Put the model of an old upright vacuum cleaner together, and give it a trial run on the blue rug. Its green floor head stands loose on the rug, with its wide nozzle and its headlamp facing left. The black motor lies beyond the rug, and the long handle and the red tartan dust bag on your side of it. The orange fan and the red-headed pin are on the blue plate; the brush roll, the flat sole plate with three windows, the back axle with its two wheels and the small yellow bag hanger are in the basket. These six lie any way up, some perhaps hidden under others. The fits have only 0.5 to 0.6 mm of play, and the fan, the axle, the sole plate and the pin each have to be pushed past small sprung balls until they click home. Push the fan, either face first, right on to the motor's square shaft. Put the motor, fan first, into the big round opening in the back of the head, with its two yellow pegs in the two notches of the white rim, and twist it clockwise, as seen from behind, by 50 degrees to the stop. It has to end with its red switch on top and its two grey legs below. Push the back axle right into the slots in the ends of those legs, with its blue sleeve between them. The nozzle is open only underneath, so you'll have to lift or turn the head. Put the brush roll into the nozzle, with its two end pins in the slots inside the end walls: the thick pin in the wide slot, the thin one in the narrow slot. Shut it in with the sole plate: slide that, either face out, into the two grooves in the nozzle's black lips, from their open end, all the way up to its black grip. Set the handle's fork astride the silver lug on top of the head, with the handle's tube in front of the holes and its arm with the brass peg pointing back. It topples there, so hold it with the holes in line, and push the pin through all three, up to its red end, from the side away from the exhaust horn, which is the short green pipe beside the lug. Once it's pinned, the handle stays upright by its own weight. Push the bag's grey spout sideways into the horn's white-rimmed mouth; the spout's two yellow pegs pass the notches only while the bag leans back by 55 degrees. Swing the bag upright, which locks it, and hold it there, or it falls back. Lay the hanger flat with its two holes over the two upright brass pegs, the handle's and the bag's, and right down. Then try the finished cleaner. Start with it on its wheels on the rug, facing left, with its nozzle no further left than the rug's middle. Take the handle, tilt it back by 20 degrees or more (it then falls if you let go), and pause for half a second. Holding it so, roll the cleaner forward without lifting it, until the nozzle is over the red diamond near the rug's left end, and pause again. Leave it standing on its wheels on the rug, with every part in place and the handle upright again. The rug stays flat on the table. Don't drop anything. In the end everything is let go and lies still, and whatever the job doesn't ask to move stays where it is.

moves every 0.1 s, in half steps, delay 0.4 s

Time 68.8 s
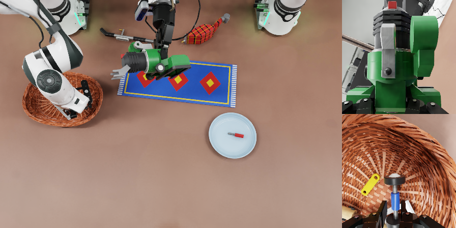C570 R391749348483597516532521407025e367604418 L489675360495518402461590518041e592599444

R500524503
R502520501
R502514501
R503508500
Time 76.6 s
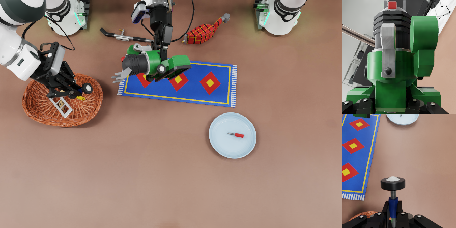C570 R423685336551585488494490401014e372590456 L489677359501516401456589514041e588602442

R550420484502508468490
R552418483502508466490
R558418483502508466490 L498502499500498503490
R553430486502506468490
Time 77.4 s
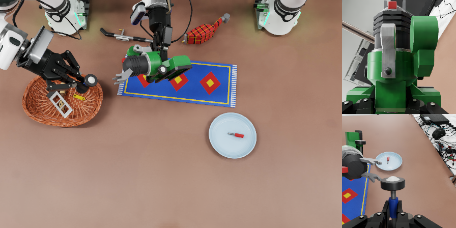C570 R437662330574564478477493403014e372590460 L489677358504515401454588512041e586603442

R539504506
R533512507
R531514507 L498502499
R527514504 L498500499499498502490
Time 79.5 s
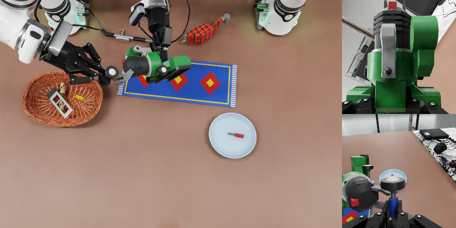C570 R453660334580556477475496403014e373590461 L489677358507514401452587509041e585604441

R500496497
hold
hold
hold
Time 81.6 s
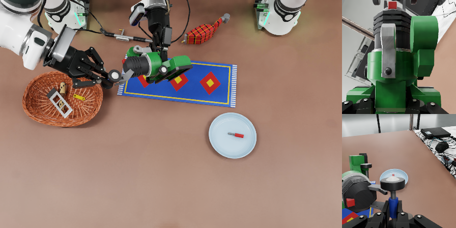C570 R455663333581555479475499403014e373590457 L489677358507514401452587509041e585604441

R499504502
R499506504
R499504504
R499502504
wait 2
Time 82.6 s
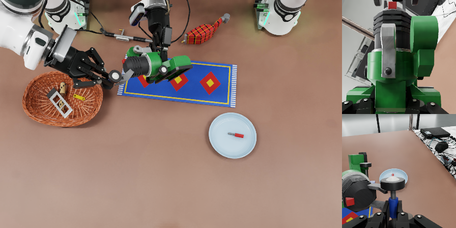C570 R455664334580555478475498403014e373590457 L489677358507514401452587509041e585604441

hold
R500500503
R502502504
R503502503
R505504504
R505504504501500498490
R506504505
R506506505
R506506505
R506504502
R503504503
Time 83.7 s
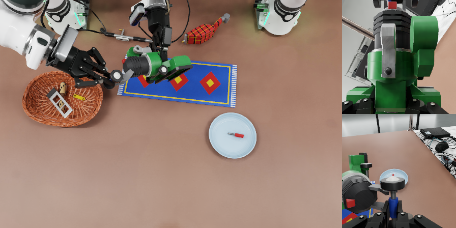C570 R456664334581555478475498403014e373590457 L489677358507514401452587509041e585604441

R503504503
R502504501
R502504501
R502504501
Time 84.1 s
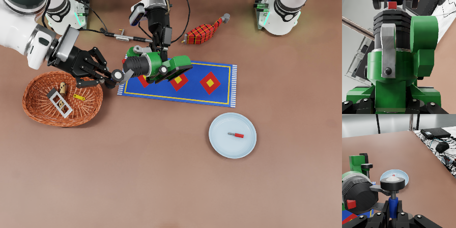C570 R456664334581555478475499403014e373590457 L489677358507514401452587509041e585604441

R502504501
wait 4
R506504502
R510506503499498502490
R515508507
R516508508
R521510509
R522510511 L503498497
R519508508 L504498495
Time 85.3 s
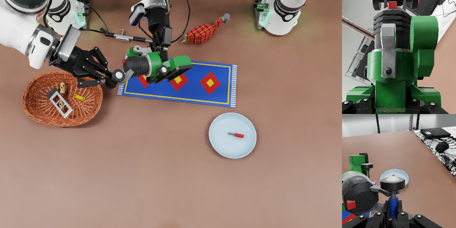C570 R457665335581555478475498403014e373590458 L489677358507514401452587510041e585604442

R515506507 L504498495
R515504507 L504498495
R515504507 L504498495
R515504507 L503498497
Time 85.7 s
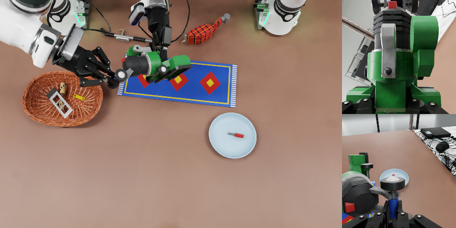C570 R458666335580555477474497403014e373590458 L489677359506514401452587510041e585604442

R515504507 L503498497
R514504509 L503498497
R511504506 L503498497
R506502502
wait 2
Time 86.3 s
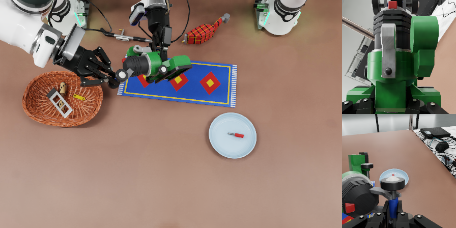C570 R459666336580555477475497403014e373590458 L489677358507514401452587510041e585604442

hold
R502498501500498500514
R502498501500498500513
R502498501500498500513
R498498496
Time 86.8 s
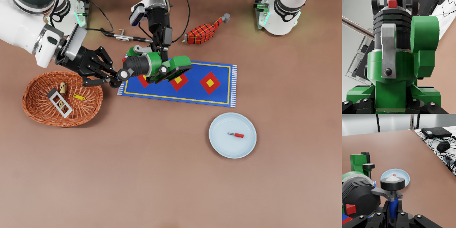C570 R460666336580555478475498403014e374590457 L489677358507514401452587509041e585604442

R495498493 L496500502
R495498493 L496500502
R495498493 L496500502
R495498493 L496500502
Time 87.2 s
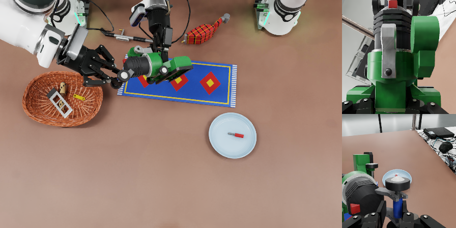C570 R461666337581555479476498403028e374590457 L489677358507514401452587509041e585604441

R495498493 L496500502
R494500495 L496500502
R494500495 L495502503
R494500495 L495502503
R494500495 L496502502
R488496496 L497502503
R483492499 L497502503
R465480505 L497502503
R451468512
R430458523
R413452534
R424460539
R420486548506504508500
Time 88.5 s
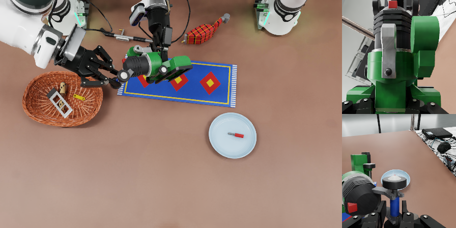C570 R459666336581555478475498403028e373590458 L489677358507514401452587509041e585604442

R419510555508506512500
R422524555513508513500
R420538554516510513500 L500502500501500496490
R420546554517512514500 L500502500501500493490
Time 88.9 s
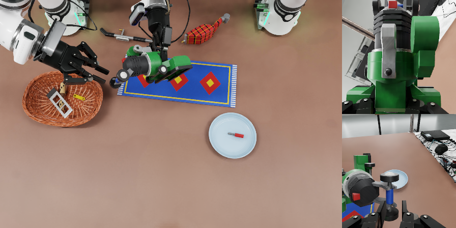C570 R449660336581554478476497403028e372590462 L489677358506514401452587509041e585604442

R417554554517514514500 L499502502500500490490
R438540548514510511500 L497502500500500490490
R438540548514512511500 L496500502501502483490
R434544549516512513500 L493500502502504476490
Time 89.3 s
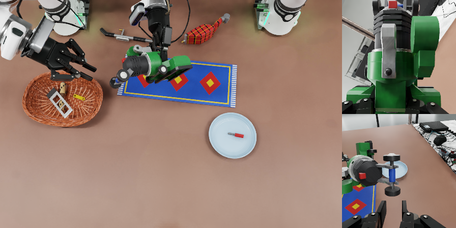C570 R438664339577559478474499404028e371590468 L489677358506514401452587509041e585604442

R426550550517514514500 L491498505502504468490
R438538545514512511500 L491498505503504474490
R436540546514514511500 L488498506501504473490
R434542547513514513500 L486498504501504470490
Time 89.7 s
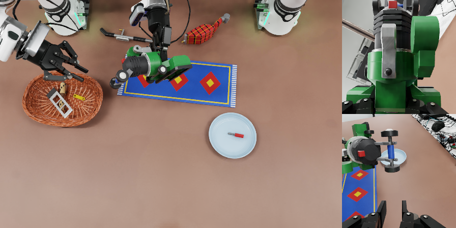C570 R429671343573565478470502405028e371590470 L489677358506514401456589510041e585604442

R424550549514516514500 L485496506502504466490
R437538542511514512500 L486496504501504473490
R436540541511516512500 L483496505503504471490
R433542541511516514500 L482496506502504468490
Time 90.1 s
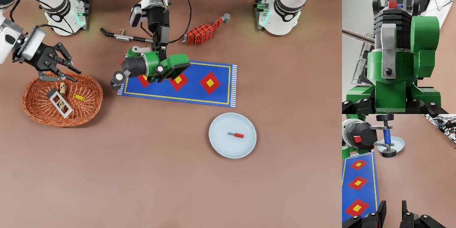C570 R420679346568570479465506406028e372590472 L488677359506514401468594512041e585604442

R423550543512518517500 L479496506502506466490
R438538538510516513500 L482498506501504473490
R437540539510516513500 L479500506503504471490
R433542541510516513500 L479500506502504468490
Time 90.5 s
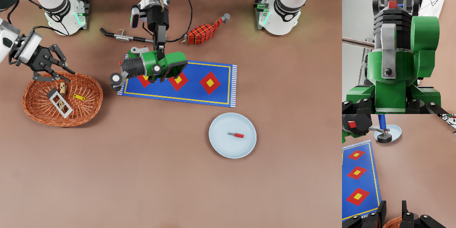C570 R412686350564574480461509408028e372590473 L488676359506515401481597513041e585604442

R423550543510518516500 L477500507502506466490
R437538539510516513500 L479502506501504473490
R436538541510516513500 L478502508503504471490
R433542541509518515500 L477502507502504468490
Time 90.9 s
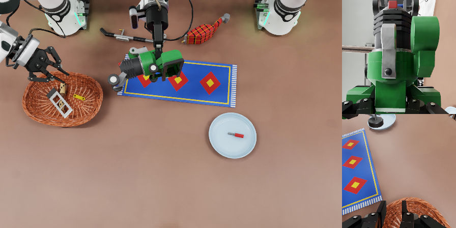C570 R403694353558579481456511411028e372590474 L487676360505515401495599515041e585604442

R425548542510520516500 L475502508503506464490
R438538538507516513500 L477504507501504473490
R438540538507516513500 L477506507503504471490
R434544537509518515500 L477506507502504468490
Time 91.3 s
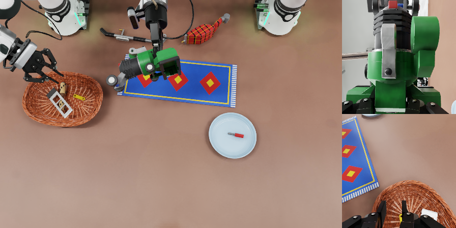C570 R394701356552583481450512414028e372590473 L486675360505515401509598515041e585604442

R424552539510518516500 L475504505502504466490
R438542535510516513500 L478504505501504473490
R438546535508516512500 L477504507503504471490
R435550532510518513500 L477504507502504468490
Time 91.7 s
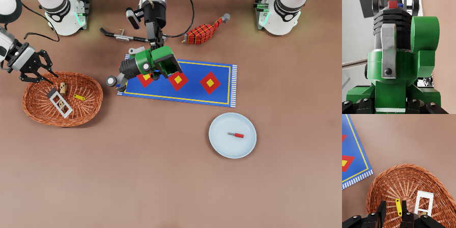C570 R385708359546587481445511417028e373590473 L485675361504515401524596516041e585604442

R425560535510520516500 L475504508503506464490
R441550532510516513500 L477504507501504473490
R439552530511516512500 L477506507503504471490
R436554531510516513500 L477506507502504468490
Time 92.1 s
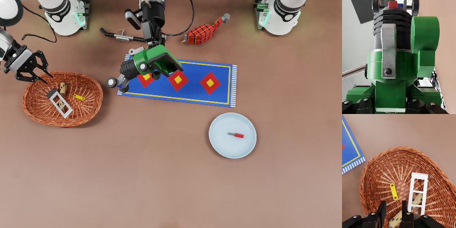C570 R376715363539590481439510421028e373590472 L484674362504515401537592516041e584605442

R427562533510518513500 L475504508502504463490
R442550530508516512500 L477506507503504471490
R441554532508516512500 L477506507503504471490
R436554531508518512500 L477506507502504468490
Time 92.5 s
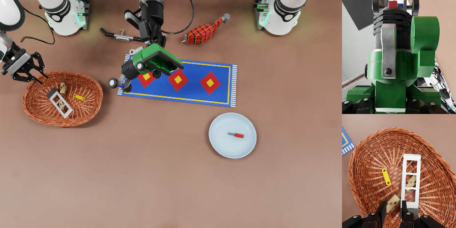C570 R367722366532593481434508425028e372590469 L483674362504515401550585515041e584605443

R428560534509520515500 L477504507502504466490
R441550532508516512500 L478506505501504473490
R464534525508512506500 L475504508502506466490
R483516517505508504500 L474504510503506456490
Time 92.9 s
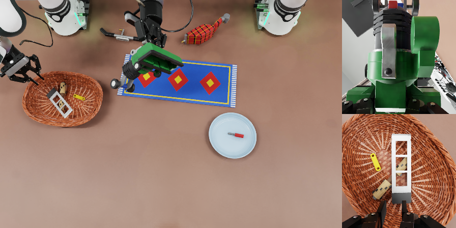C570 R358730369526595482429506429028e371590464 L481674363503515401562577514041e583605443

R491504511503506503500 L471502510502508447490
R492498509503506503500 L470502512503508446490
R492498509503506503500 L468504510503510443490
R494498508502506501500 L470504512503510443490
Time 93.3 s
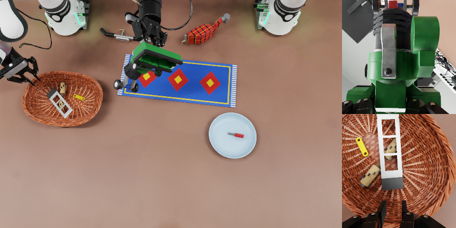C570 R351737372520596483425504433028e368590459 L480673363503516401573567513041e583605443

R495498509 L470506512504510441490
R496498507 L470504512503508443490
R496498507 L468504510503508443490
R498498506 L468506510504508441490
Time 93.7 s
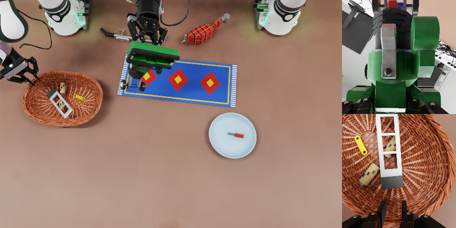C570 R351737372520597484425505434028e368590458 L478672365502516401589545509041e582606443

R498498506 L470506512504508441490
R499496504 L471508513504508441490
R500496503 L471508513504508441490
R502494501 L471508513504508441490
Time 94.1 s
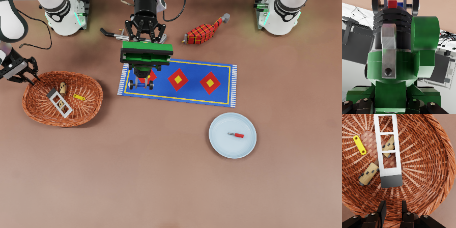C570 R350737373520597484424505436028e368590458 L476671366501516401598519504041e582606443

R502496501 L471508513504508441490
L471508513504508441490
L473510514504508441490
L473510514502510440490
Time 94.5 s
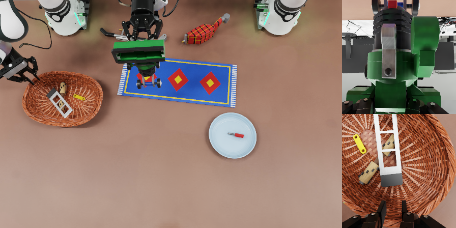C570 R350737373519597484424505436028e368590458 L473671367500516401600491499041e581607443

L472510516497510443490
L468510518490512446490
Re509500495 L465508518480514448490
Re509500495 L464508519472514449490
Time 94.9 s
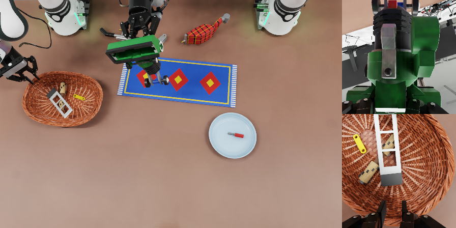C570 R350737373519597484424504436028e368590459 L471670368499515401593464494041e580607444

L469506519466512449490
L474506520464510450490
R503498497 L477504522464508450490
R504498495 L478502524462508451490
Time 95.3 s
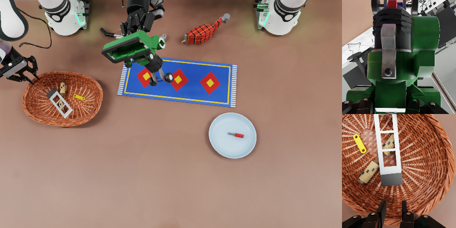C570 R350737374519597484424504435028e369590459 L467670370495511401581443490041e578608444

R502498494 L479500522461506450490
R502496494 L481498523458504450490
R501496496 L482500522458502450490
R500498497 L481500523457500452490
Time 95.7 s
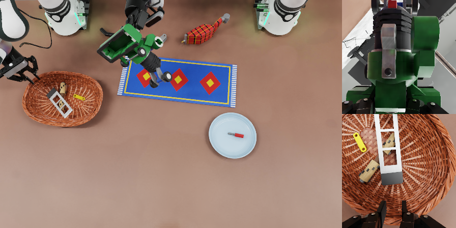C570 R350737374518597484423504436028e369590459 L463670372489497401567426495041e574612445

L481500523457498452490
L481500523455496453490
L481500523453494454490
L483500525453492454490
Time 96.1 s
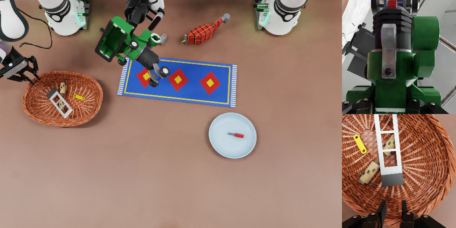C570 R350737374519597484423504436028e370590459 L459669375482482403550413507041e571614446

L481500526451490455490
L481500526452488458490
L481500523453488462490
L482500522457488465490
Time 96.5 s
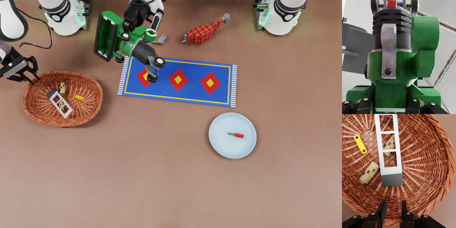C570 R350737373519597484424504436028e370590459 L455669377476467409532408525041e567618447

L483500517463488470490
L483498517463486472490
L482498516462484474490
L482498516463484475490
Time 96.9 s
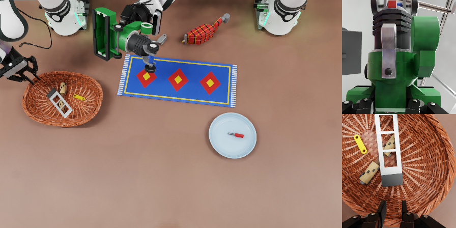C570 R350737373519597484424504435028e370590459 L453668381471453417514412544041e564622448

L484500513471486482490
L488502508480490489490
L492500506485490493490
L495498503489492494490
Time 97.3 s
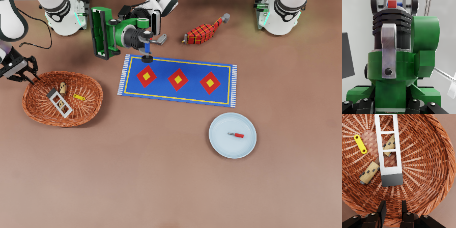C570 R350737373519597484424504435028e370590459 L451668383467445424502418558041e562625450

L495498503489492494490
L495498503491492495490
L495500503493494496490
L497502503494496498490
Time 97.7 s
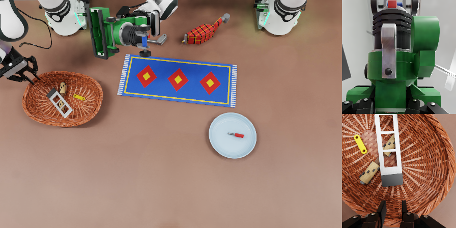C570 R350737373519597484424504435028e370590459 L450668384466441427498422563041e560627450

L500504500
L503504497
L504502495
L504498495
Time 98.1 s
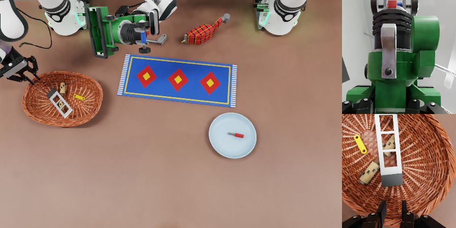C570 R350737373519597484424504435028e370590459 L449668384466439428495425566041e559628451

L503498497
L503498497
L504500498
L504500498
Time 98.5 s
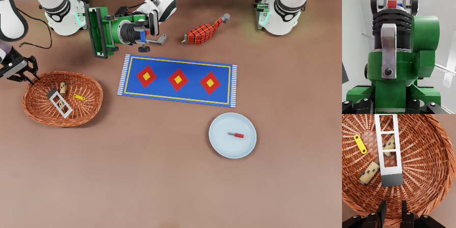C570 R350737373519597484424504435028e370590459 L449668384466438429494426567041e559629451

L504500498
R500486500502500501540 L504500498
R500472500502500501540 L504500498
R500442497502502501539 L504500498
R498414496502506501525
R494420498502506504512
R497428497505518507500
R500442497509528505500
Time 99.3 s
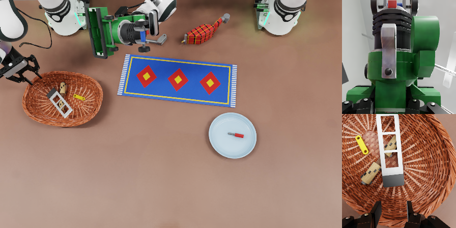C570 R351736373520597484424506435050e370590460 L449668384466438429494426567041e559629451

R506462492515538504500
R510478485517544504500
R511490480520550504500
R513496477520552504500
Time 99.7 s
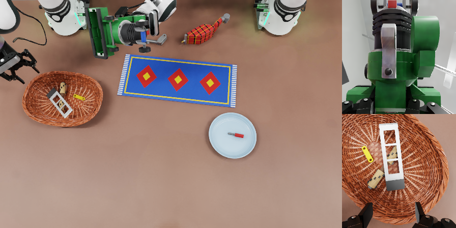C570 R352726372522596484422507438068e375590468 L449668384467439428494426567041e559629451

R513498475522552502500
R513502472522552502500
R512504469522552502500
R514506467522554502500
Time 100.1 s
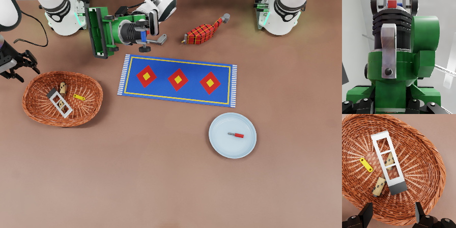C570 R355722369520597485410512458068e378591469 L449668384467438428494426567041e559629451

R514508467522554502500
R517508467520554501500
R517506467519552502500
R517506467519552502500
